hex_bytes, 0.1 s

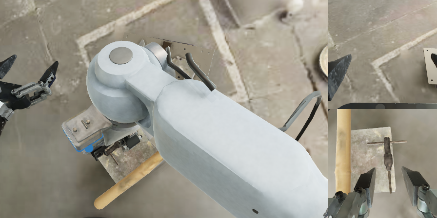R -254 598 -53, -40 87 -30, -60 0 80, 36. L -401 516 113, 16 59 79, 98 -2 -18, 101. Camera 728, -25 97 2, 97 25 0

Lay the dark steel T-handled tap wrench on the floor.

80080C85A800800800A4D800800800800800800000
